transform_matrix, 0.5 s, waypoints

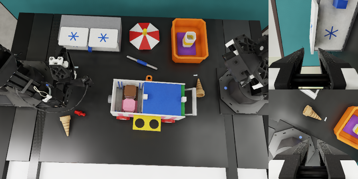R 0 -296 232, 0 17 -98, 86 50 9, 17. L 109 290 102, 100 3 -7, -7 -6 -100, 25. Camera -219 13 791, 26 0 -97, 3 -100 1
right matrix: -0.503 0.864 -0.002 0.000 0.851 0.496 0.174 -0.296 0.152 0.086 -0.985 0.232; gripper: 0.017
left matrix: 0.029 -0.070 0.997 0.109 -0.998 -0.056 0.025 0.290 0.055 -0.996 -0.071 0.102; gripper: 0.025

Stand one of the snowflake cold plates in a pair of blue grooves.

right matrix: -0.504 0.863 -0.003 0.000 0.850 0.497 0.173 -0.295 0.151 0.085 -0.985 0.232
left matrix: -0.016 -0.004 1.000 0.110 -1.000 0.003 -0.016 0.293 -0.003 -1.000 -0.004 0.096
